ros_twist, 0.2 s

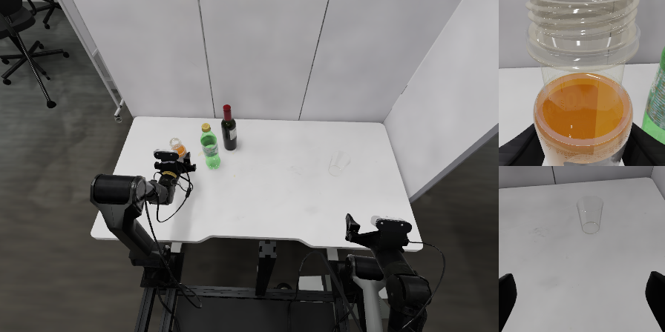R 103 -299 250, 88 4 -47, 0 -100 -8, 99. L 377 300 136, 95 -2 -33, -2 -100 -1, 53. Camera -186 9 937, 55 3 -84, 5 -100 0

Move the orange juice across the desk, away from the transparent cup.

right_twist: {linear: {x: 0.000, y: 0.000, z: 0.000}, angular: {x: 0.00, y: 0.00, z: 0.00}}
right_gripper: {position: 0.099}
left_twist: {linear: {x: 0.173, y: 0.190, z: -0.004}, angular: {x: 0.00, y: 0.01, z: 0.42}}
left_gripper: {position: 0.050}
